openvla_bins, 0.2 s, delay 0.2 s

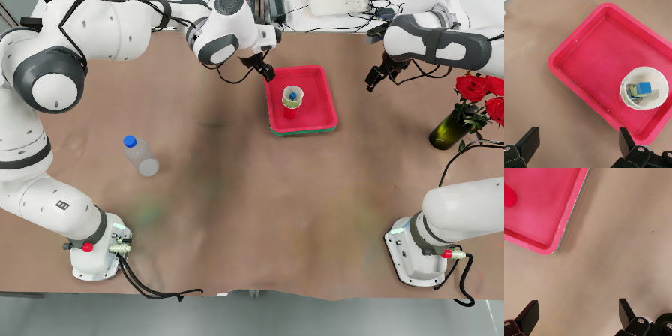R 420 -273 985, 0 43 90, 86 -46 22, 88. L 27 -331 1050, 24 17 96, 73 61 -29, 87. Camera 1034, -1 -43 -90

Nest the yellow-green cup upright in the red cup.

128 128 128 128 128 128 255 126 127 128 128 128 128 255
